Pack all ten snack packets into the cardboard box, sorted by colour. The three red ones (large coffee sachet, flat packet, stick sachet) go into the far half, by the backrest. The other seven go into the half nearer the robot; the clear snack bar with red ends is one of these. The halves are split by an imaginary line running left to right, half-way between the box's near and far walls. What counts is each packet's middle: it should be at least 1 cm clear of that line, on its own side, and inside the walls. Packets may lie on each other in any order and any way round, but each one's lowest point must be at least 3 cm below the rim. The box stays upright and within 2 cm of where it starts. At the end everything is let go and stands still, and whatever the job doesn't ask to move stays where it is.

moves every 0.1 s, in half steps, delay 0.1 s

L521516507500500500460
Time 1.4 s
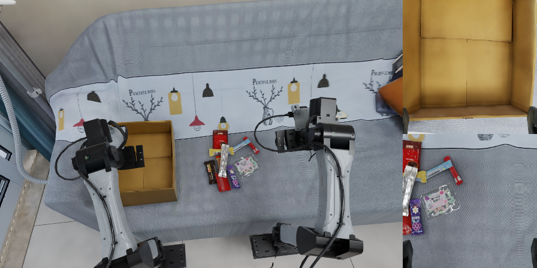C558 R570677348491588547599504512098 L432677333498589545599494516099

L544532515500500500460
L563544522498500502469
L565536524500498502489
L559528525501496504494
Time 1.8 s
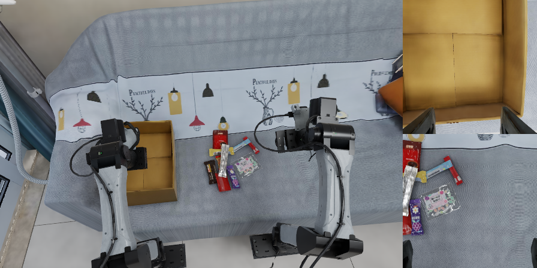C558 R570677348491588547599504512098 L440685336502592540599493511052

L555530526499494506500
L557534527495494505500
L558542529491494505500
L558548531489496504500
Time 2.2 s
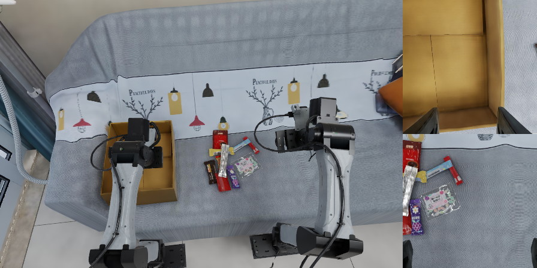C558 R570677348491588547599504512098 L452690339502593538600494508049

L558550529487496504500
L560548529487498504500
L560546529485498504500
L562544530485500504500
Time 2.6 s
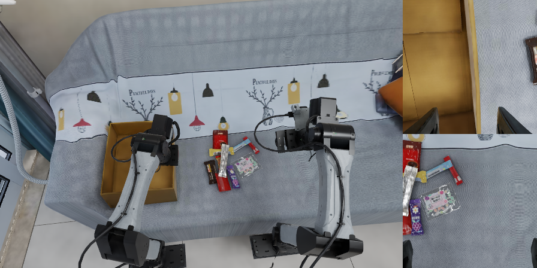C558 R570677348491588547599504512098 L463699343502596529600496505049

L564536532487500504500
L568526534491502503500
L570524535491502503500
L570528533490502502500
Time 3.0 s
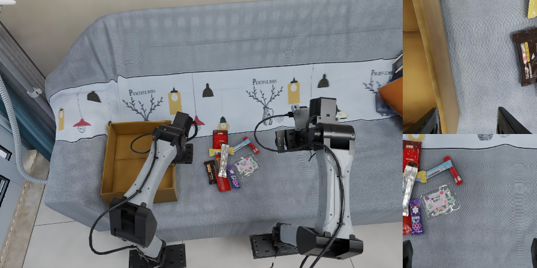C558 R570677348491588547599504512098 L475707347502598520600497502049

L570532531488502502500
L569534525486504502500
L571534523484504502500
L574534519482504501500
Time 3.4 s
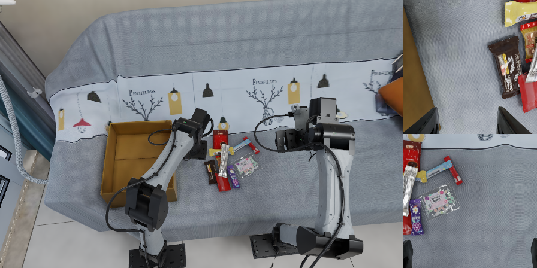C558 R570677348491588547599504512098 L486713353502599515600498498049

L573536513480504501500
L570538503478504501500
L569540498476504500500
L571540499476502500500
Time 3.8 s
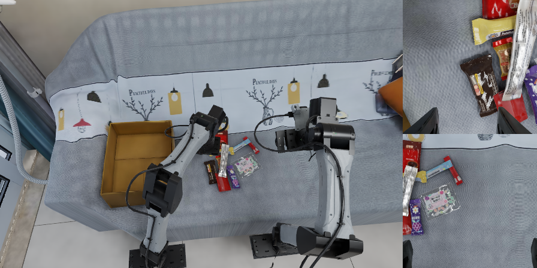C558 R570677348491588547599504512098 L499719360503599511600498494049

L567542496476502500500
L545532486479500503500
L534530479481500503500
L527524480483498504500
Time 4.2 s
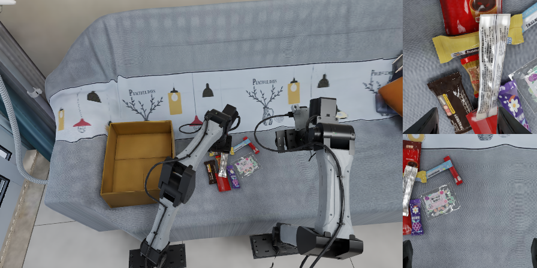C558 R570677348491588547599504512098 L510725364504600506600496492049

L530524486485498504500
L529526484485498504500
L519528479485498506500
L512524475485498506500
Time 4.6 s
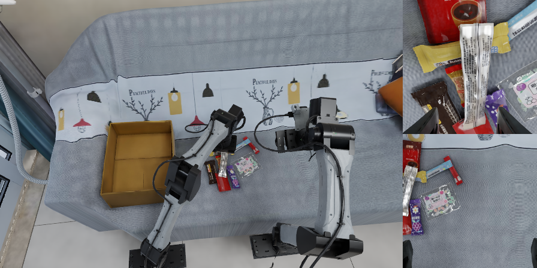C558 R570677348491588547599504512098 L515728366504600506600496492049

L508522477487498504500
L507522479487498504500
L507524481487500504500
L511528483487500504500
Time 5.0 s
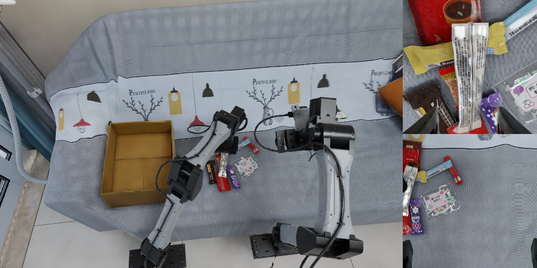C558 R570677348491588547599504512098 L516730366504600505600497493049

L509524483490500502500
L507516481490500502500
L505510481490500502500
L503510482491500503500
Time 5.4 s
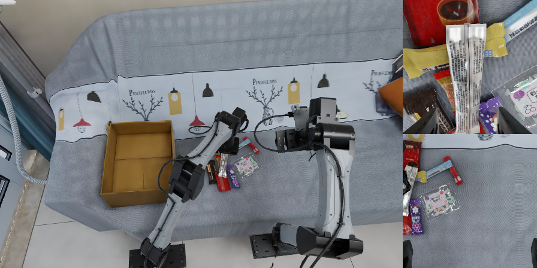C558 R570677348491588547599504512098 L517732366503600504600497493049

L503510482491500503500
L503510482490500502500
L503510482490500502500
L503510482491500503500
L503510480490500502500
L503510480490500502500
L503510480490500502500
L503510480490500502500
L503510480490500502500
L501508482491500503500
L496506485491498503500
L496502489
L495500493
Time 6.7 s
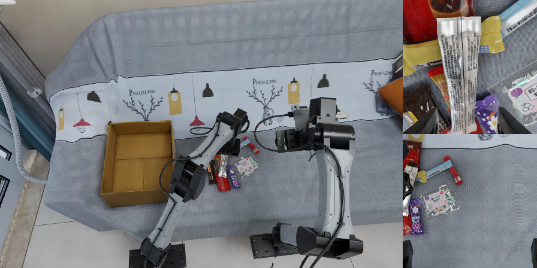C558 R570677348491588547599504512098 L518733364503600501600497493049

L495500495
L495500495
L495500495
L495502495
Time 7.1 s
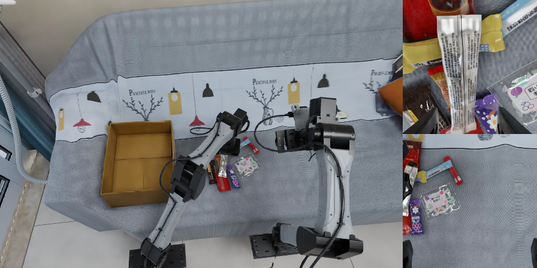C558 R570677348491588547599504512098 L518733364503600501600497493049

L495502495
L495502495
L495502495
L495502495
L495502495
L497502495
L496502497
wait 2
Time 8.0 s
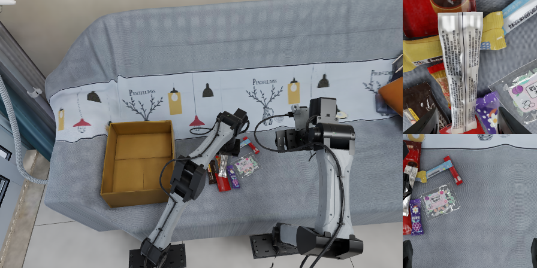C558 R570677348491588547599504512098 L518733364503600500600497493049

L496508499
L496512501
L494516501
L493522503
L493526505
L497522510
L498524512504502499500
L500524512505502497500
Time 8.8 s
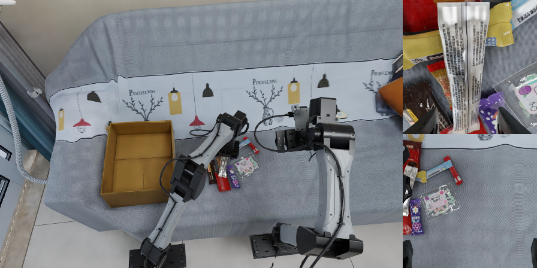C558 R570677348491588547599504512098 L517736362501600497600499493049

L502522514507502497500
L504518515507502495500
L504514517507502495500
L504512515507502495500
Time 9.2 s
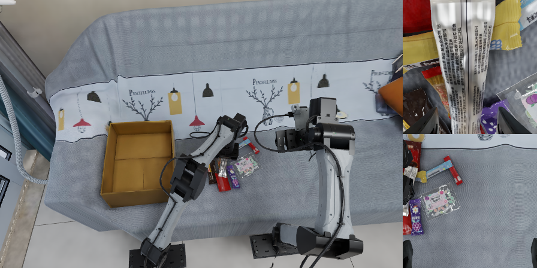C558 R570677348491588547599504512098 L517739362500600497600499493049

L504512515507502495500
L502516512507502497500
L502514512507502497500
L502508514507502497500
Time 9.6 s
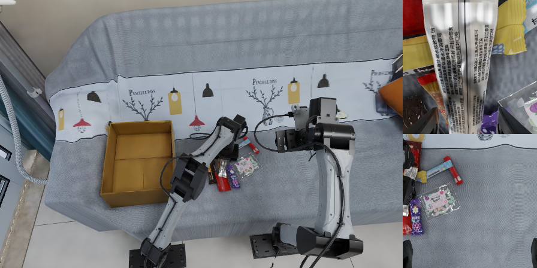C558 R570677348491588547599504512098 L517742362501600497600499493049

L502504514507502497500
L502502514507502497500
L500502512507502497500
L500502512507502497500
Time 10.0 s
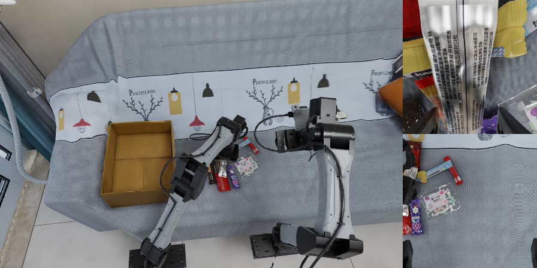C558 R570677348491588547599504512098 L517742362501600497600499493049

L500502512507502497500
L500498512507502497500
L502498512507502497500
L500498512507502497500
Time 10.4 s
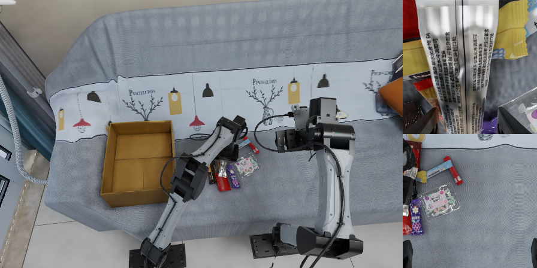C558 R570677348491588547599504512098 L517743362501600497600499493049

L500498512507502497500
L500498512507502497500
L500498512507502497500
L500496510507502497500
L500494510505502497500
L500492510505502497500
L500490510505502497500
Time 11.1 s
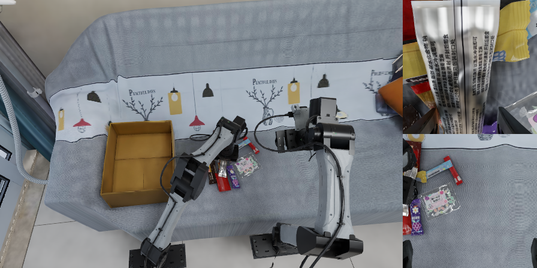C558 R570677348491588547599504512098 L517744362501600497600499493049

L500490510507502497500
L500490510505502497500
L500490510505502497500
L500490510505502497500
L500490510505502497500
L500490510505502497500
L500490510505502497500
L500490510
L499490508
L499490506504500499495
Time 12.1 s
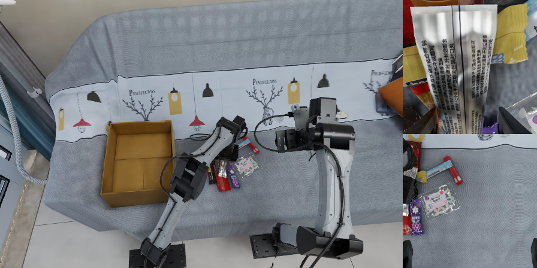C558 R570677348491588547599504512098 L517744363502600498600498492049

L501490504504500499495
L499490504504500499494
L500490502502500498494
L498490502502500500494
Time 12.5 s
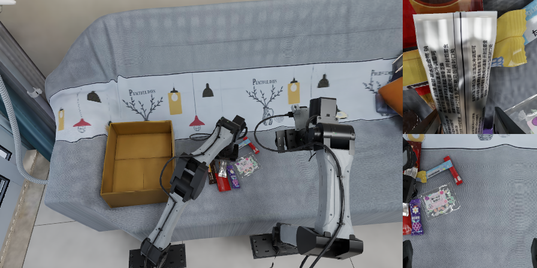C558 R570677348491588547599504512098 L517744363502600499600498492042

L498490502502500500494
L498490502502500500494
L498490502502500500494
L498490502502500500494
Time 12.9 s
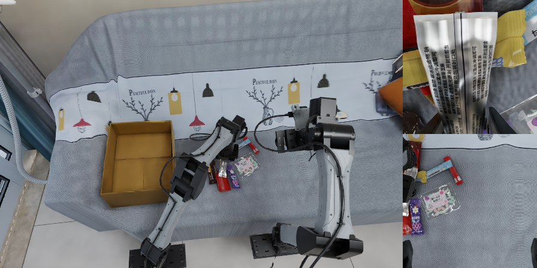C558 R570677348491588547599504512098 L517744364502600499600498492033

L498490502502500500494
L498490502502500500494
L498490502502500500494
L500490502502500500494
